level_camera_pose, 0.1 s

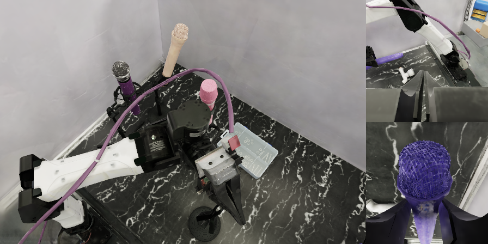R 513 764 -61, 7 99 10, 83 0 -56, 37. L 106 443 46, 50 -1 -87, -87 5 -50, 0. Camera 853, 0 87 49, 100 0 0
R628691235507599510583500444037 L527611261550499413413505450000

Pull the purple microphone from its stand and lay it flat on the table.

R629697233504600506580501440000 L527613261548500412412499452000
